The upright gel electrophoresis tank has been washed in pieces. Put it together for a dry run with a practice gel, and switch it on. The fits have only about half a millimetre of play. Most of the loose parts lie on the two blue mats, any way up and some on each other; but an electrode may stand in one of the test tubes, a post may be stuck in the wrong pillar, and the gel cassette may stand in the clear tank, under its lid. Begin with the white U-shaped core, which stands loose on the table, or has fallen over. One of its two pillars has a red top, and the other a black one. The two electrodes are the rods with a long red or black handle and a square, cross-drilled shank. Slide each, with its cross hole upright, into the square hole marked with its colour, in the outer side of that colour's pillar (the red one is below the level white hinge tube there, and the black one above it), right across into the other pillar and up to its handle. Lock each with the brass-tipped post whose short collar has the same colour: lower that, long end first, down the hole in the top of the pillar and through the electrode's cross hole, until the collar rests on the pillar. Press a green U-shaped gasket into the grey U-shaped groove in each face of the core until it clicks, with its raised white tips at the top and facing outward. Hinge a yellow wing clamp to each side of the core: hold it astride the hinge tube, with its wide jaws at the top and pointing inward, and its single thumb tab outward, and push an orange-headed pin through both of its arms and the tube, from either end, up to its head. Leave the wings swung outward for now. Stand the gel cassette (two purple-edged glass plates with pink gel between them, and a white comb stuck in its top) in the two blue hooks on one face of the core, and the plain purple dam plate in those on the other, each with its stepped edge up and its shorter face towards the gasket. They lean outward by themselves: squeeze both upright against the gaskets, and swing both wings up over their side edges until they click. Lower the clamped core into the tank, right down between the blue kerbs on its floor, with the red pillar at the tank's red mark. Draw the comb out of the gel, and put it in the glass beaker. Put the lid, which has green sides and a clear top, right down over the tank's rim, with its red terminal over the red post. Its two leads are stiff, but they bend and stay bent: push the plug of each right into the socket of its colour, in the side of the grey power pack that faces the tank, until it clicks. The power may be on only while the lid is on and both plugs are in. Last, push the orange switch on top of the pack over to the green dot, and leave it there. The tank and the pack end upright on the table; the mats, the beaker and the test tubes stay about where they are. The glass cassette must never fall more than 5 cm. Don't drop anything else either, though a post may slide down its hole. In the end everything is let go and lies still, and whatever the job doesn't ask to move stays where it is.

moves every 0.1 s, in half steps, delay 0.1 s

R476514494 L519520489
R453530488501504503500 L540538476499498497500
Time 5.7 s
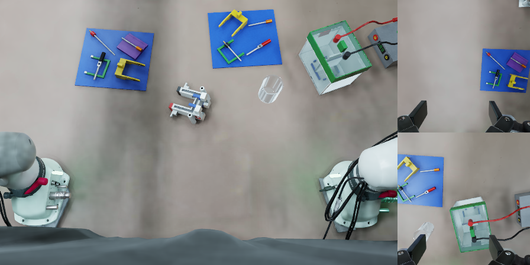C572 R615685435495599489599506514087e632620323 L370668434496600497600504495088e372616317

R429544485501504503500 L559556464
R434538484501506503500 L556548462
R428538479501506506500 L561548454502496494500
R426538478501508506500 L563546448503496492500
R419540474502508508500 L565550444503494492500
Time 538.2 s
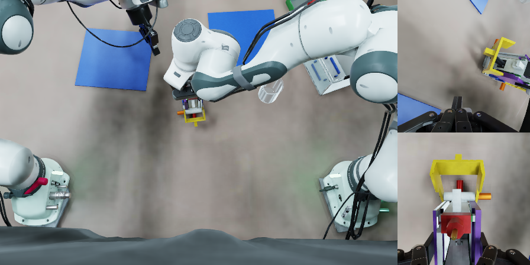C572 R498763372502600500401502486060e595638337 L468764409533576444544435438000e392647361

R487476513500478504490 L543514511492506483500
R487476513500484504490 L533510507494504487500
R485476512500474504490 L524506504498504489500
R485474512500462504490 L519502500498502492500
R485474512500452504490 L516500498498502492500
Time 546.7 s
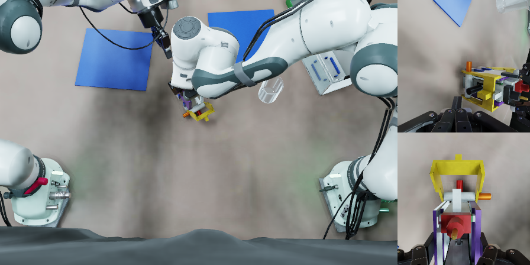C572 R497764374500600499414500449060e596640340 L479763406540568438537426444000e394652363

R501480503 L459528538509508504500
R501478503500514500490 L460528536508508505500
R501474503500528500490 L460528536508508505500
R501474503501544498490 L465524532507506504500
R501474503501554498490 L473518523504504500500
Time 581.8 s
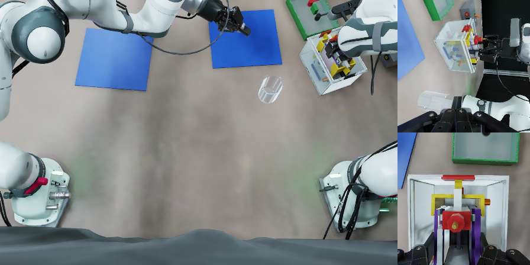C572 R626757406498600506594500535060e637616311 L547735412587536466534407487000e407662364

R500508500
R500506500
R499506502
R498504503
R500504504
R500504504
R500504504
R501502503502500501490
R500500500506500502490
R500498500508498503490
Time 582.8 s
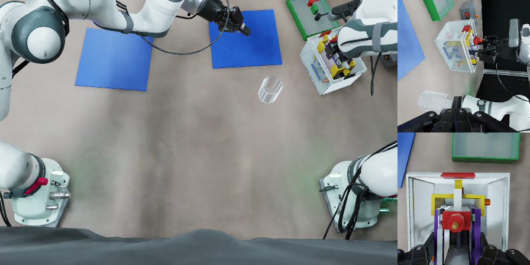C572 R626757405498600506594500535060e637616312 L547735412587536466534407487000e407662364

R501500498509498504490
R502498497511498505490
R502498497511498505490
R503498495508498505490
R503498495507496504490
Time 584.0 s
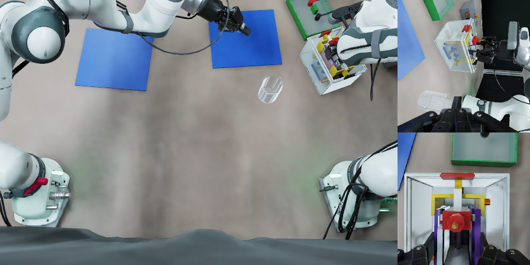C572 R626759406497599512594499535060e637616312 L547735412587536466534407487000e407662364

hold
hold
hold
R497496498
R497496498
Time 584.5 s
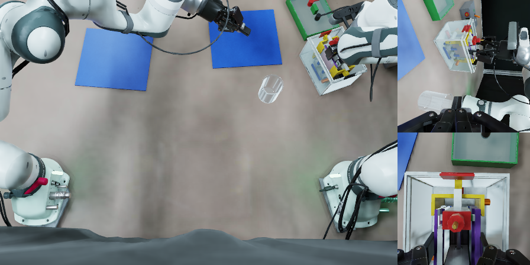C572 R626759406496599512593500536060e637616312 L547735412587536466534407487000e407662364

R497496498
R497496498
R497496498
R498496499
hold
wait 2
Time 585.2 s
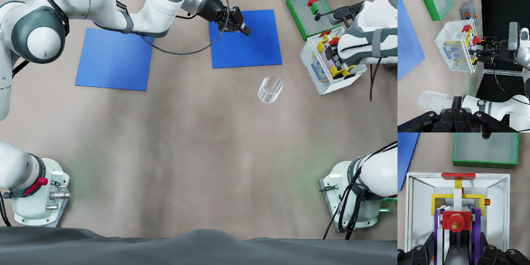C572 R626759405495599513593500536060e637616311 L547735412587536466534407487000e407662364

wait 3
R500502500
R499504502
R499504502
R499506502
R501506503
R502508501
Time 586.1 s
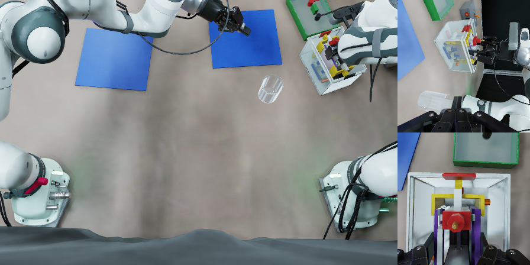C572 R626759405495599513593500536060e637616311 L547735412587536466534407487000e407662364

R502508501
R502510501
R501510503
R502510504
R502512504
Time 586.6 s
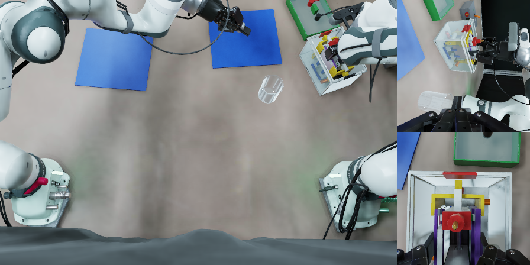C572 R626759405495599512593501536060e637616311 L547735412587536466534407487000e407662364

R502512504
R504512505
R503512507
R503510507
R503510507
R503510507
R503510507
R503510507
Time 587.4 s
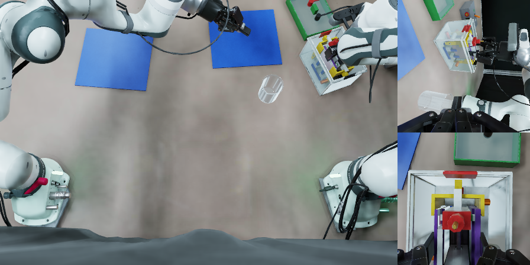C572 R626759405494599513593501536060e637616311 L547735412587536466534407487000e407662364

R502508504
R501506506
R500502504
hold
hold
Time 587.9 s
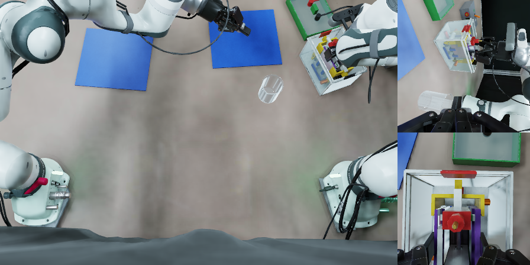C572 R626761405495599513593500536060e636617313 L547735412587536466534407487000e407662364

hold
hold
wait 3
R500500500
hold
R498504499
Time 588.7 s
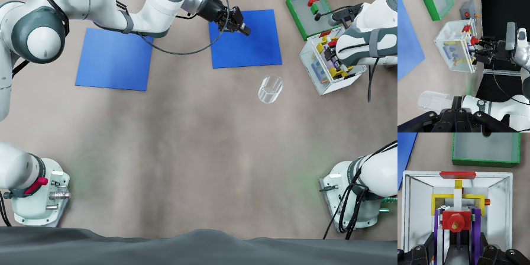C572 R626761405495599513593500536060e636617313 L547735412587536466534407487000e407662364

R498506499
R498506499
R501508498
R501508498
R501510498
R501512498
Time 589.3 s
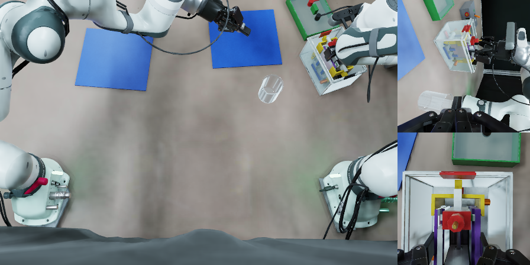C572 R626761405495599512593500536060e636617313 L547735412587536466534407487000e407662364

R501512498
R501514498
R501514498
R500512500
R500510500
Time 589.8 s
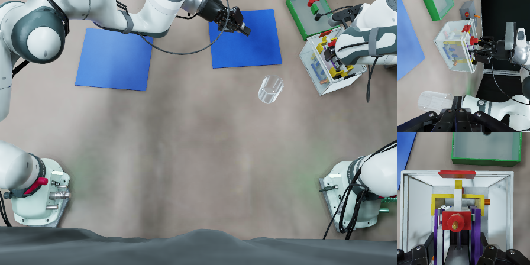C572 R626762405495599512593501536060e636617314 L547735412587536466534407487000e407662364

R500508500
R500506500
R501506498
R501506498
R501506498
R501504498
R499504497
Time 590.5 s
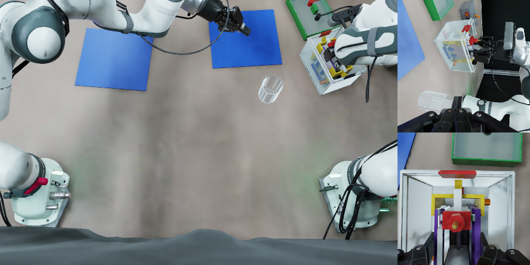C572 R626762406495599512593500536060e635617314 L547735412587536466534407487000e407662364

R499504497
R499504497
R499504497
R499504497
R501502498500500500514
R500498500500500500510
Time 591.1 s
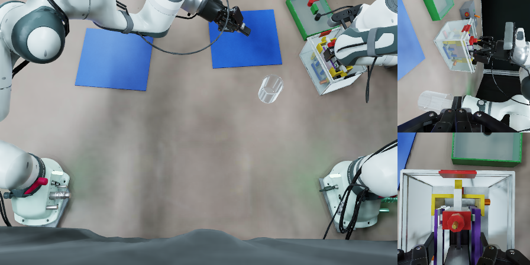C572 R626762406495599513593500536060e635617314 L547735412587536466534407487000e407662364

R500498500500500500510
R501498498500500500507
R500494488494500498500
R501488484491500499500
R502472482485502497500
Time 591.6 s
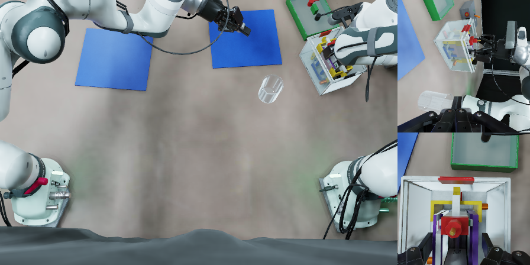C572 R626761408495599515593499536070e636617314 L547735412587536466534407487000e407662364

R502458478480502494500
R502446475477502492500
R503440473475504491500
R502452471479504491500
R505468470482506491500
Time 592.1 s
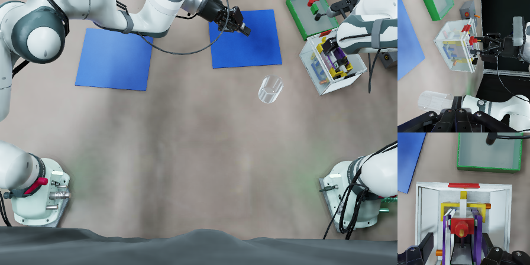C572 R623754408495600507593502537070e637616311 L547735412587536466534407487000e407662364

R507482467485506490500
R510492466486504489500
R509496468488504490500
R508496469490504489500
R510496470492504490500
